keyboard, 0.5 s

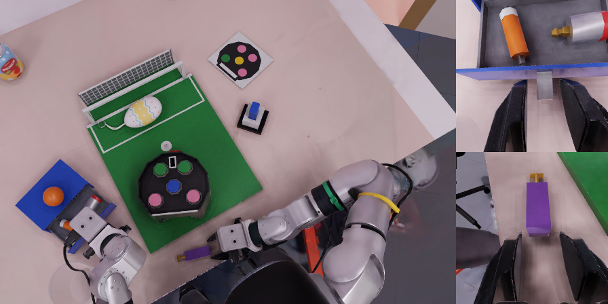R -32 905 82, -81 55 -21, -25 0 97, 33. L -284 882 114, -57 74 35, 61 9 79, 27. Camera 915, 0 95 32, 100 0 0

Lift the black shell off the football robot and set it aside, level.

R> d5 r48 w17 i9 q18 l2 L> d2 r16 z2
